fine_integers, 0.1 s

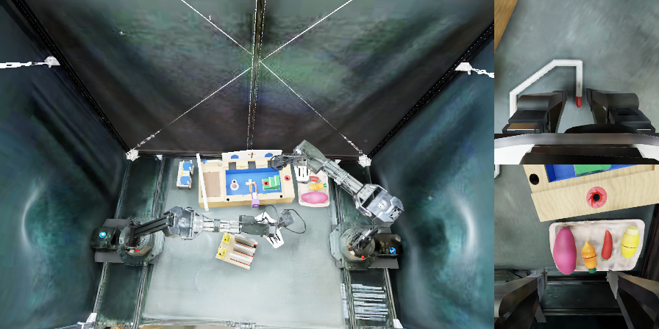R 258 -235 192, -7 -21 -98, 100 -8 -5, 62. L 55 -111 21, 18 -27 -94, -86 -51 -2, 24. Camera -198 29 1249, 43 -2 -90, 2 -100 3
25826,-23516,19237,22155,20461,-2921,6202,5506,-11087,2061,25725,-14672,4469,2375

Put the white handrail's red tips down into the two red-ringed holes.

23394,-22328,18499,22018,21872,-1897,5618,5506,-11430,8804,25310,-14395,4896,2382
